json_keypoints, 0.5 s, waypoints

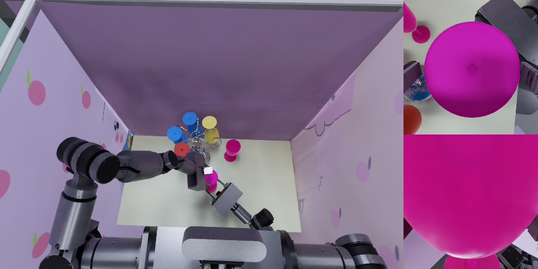R 304 13 232, 64 74 20, -76 65 1, 69. L 307 23 345, 5 -45 -89, -99 -11 0, 78. Camera 52 38 1330, 42 2 -91, 3 -100 -1
{"right": {"points": [227.0, -76.0, 208.3, 337.5, -15.6, 231.6, 269.7, 42.2, 232.5]}, "left": {"points": [301.7, 77.5, 451.7, 258.4, 17.7, 345.1, 355.8, 28.4, 344.6]}}

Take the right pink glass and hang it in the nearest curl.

{"right": {"points": [226.6, -74.7, 210.5, 321.2, -0.9, 234.6, 284.6, 30.3, 235.0]}, "left": {"points": [300.5, 74.3, 449.9, 257.2, 14.7, 343.3, 354.6, 25.3, 342.8]}}
